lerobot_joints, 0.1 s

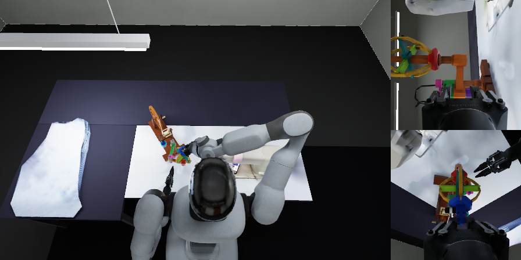R joints 62 73 -79 129 -22 11 -45, 334 115 350, 40 44 -81, -72 70 2, 19. L joints -57 78 153 -108 86 2 -37, 301 193 114, 98 -19 1, 2 4 -100, 40. Camera -170 42 1427, 50 1 -87, 1 -100 0
{"right_j1.pos": 62.2, "right_j2.pos": 72.8, "right_j3.pos": -78.8, "right_j4.pos": 128.9, "right_j5.pos": -22.1, "right_j6.pos": 11.2, "right_j7.pos": -45.4, "right_grip.pos": 18, "left_j1.pos": -57.4, "left_j2.pos": 78.1, "left_j3.pos": 153.0, "left_j4.pos": -107.6, "left_j5.pos": 86.3, "left_j6.pos": 2.1, "left_j7.pos": -37.5, "left_grip.pos": 39}

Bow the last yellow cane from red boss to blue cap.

{"right_j1.pos": 60.0, "right_j2.pos": 79.2, "right_j3.pos": -73.4, "right_j4.pos": 128.2, "right_j5.pos": -12.7, "right_j6.pos": -1.5, "right_j7.pos": -59.0, "right_grip.pos": 0, "left_j1.pos": -57.4, "left_j2.pos": 78.1, "left_j3.pos": 153.0, "left_j4.pos": -107.6, "left_j5.pos": 86.3, "left_j6.pos": 2.1, "left_j7.pos": -37.5, "left_grip.pos": 40}
